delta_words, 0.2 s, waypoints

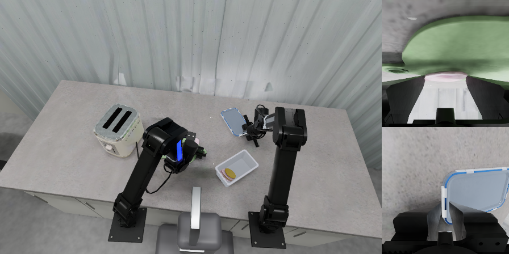R 306 969 629, -17 90 40, -35 -43 83, 13. L 22 969 549, 21 61 76, -96 1 26, 64. Camera 984, 2 82 57, 100 -2 0

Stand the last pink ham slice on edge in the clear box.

R right 1 near 3 tipnear 1 tipright 1 close 13 L left 1 up 1 near 1 tipnear 1 close 16
